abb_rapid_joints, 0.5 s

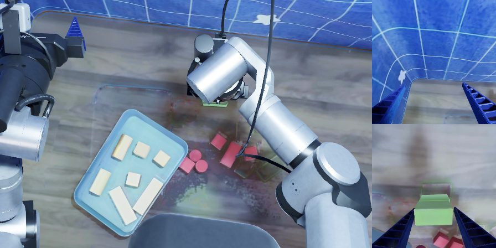R joints -67 -14 51 -56 -47 80 -45, 451 -37 51, 17 1 -99, 7 -100 0, 71. L joints -20 24 13 -138 14 90 75, 476 302 332, 88 8 -47, 8 -100 -1, 103. Camera 147 -2 1135, 20 3 -98, 13 -99 0
T_ROB_R: MoveAbsJ [-66.9,-14.2,50.5,-56.0,-46.8,80.4,-45.0], vmax, fine, tool0;
T_ROB_R: g_MoveTo 71.2;
T_ROB_L: MoveAbsJ [-20.0,23.5,13.4,-138.0,14.3,90.5,75.1], vmax, fine, tool0;
T_ROB_L: g_MoveTo 103.3;

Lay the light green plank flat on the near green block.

T_ROB_R: MoveAbsJ [-68.7,-17.6,48.8,-63.8,-48.9,87.0,-42.5], vmax, fine, tool0;
T_ROB_R: g_MoveTo 50.4;
T_ROB_L: g_MoveTo 103.4;
